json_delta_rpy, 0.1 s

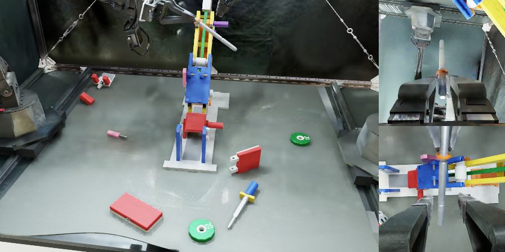R 125 -49 331, 0 54 -84, 100 1 0, 23. L 124 21 308, -2 -95 -31, 99 2 -11, 8. Camera -745 -87 587, 82 11 -56, 13 -99 0

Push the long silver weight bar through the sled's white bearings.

{"right": {"rotation": {"roll": 0.1, "pitch": 0.1, "yaw": 0.1}, "grip": 0.36}, "left": {"position": {"x": 5.8, "y": 14.8, "z": 5.3}, "rotation": {"roll": 1.1, "pitch": 7.8, "yaw": 2.1}, "grip": 0.00}}
